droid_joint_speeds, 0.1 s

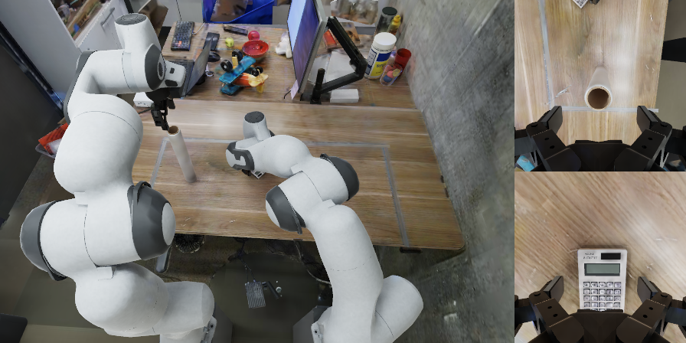R joints 36 46 -11 -93 11 138 109, 613 55 17, 0 -1 -100, -72 69 -1, 85. L joints 7 -1 1 -105 0 104 53, 552 331 393, 1 0 -100, -100 0 -1, 85. Camera -80 8 1090, 53 3 -85, 5 -100 -1

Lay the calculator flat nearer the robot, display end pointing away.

[0.00, 0.00, -0.01, 0.01, 0.00, -0.01, -0.01, 0.00, 0.00, 0.00, 0.00, 0.00, 0.00, 0.00, 0.00, 0.00]
